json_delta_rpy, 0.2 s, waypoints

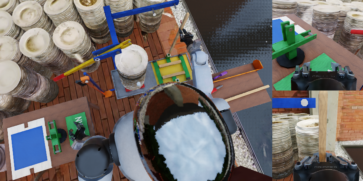R 625 -452 510, 96 -2 -27, -2 -100 0, 18. L 158 439 519, 60 54 -59, 72 -68 12, 58. Camera 50 58 1474, 22 -6 -97, -28 -96 0

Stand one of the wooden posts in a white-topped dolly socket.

{"right": {"position": {"x": 0.3, "y": 0.1, "z": -0.1}, "grip": 0.00}, "left": {"position": {"x": -9.0, "y": 18.3, "z": 2.1}, "rotation": {"roll": 1.1, "pitch": 1.4, "yaw": 8.5}}}
